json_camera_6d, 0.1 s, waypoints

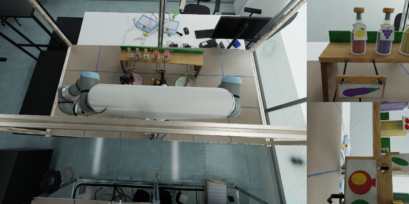R 92 -328 1496, -9 -91 39, -1 -40 -92, 71. L -262 -289 1439, 6 -77 64, 100 6 -3, 62. Camera 1540, -1 -29 -96
{"right": {"position": [0.092, -0.328, 1.496], "rotation": [-0.996, 0.084, -0.028, -0.007, -0.395, -0.918], "gripper": 0.071}, "left": {"position": [-0.262, -0.289, 1.439], "rotation": [0.010, -0.640, -0.768, 0.998, 0.056, -0.034], "gripper": 0.062}}

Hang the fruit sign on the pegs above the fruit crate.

{"right": {"position": [0.093, -0.332, 1.498], "rotation": [-0.996, 0.085, -0.026, -0.008, -0.375, -0.927], "gripper": 0.061}, "left": {"position": [-0.262, -0.289, 1.438], "rotation": [0.010, -0.640, -0.768, 0.998, 0.056, -0.034], "gripper": 0.062}}
